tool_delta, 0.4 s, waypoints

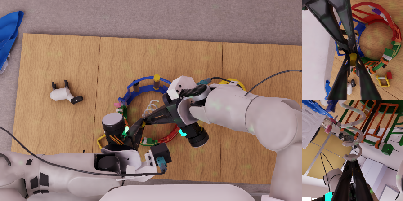R -9 888 118, -80 57 -16, 49 48 -73, 4. L -19 876 101, 35 66 66, 20 64 -74, 10. Camera 1058, 0 98 18, 100 0 0

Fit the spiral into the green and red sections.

R500500500500500500515 L500501501500500500490
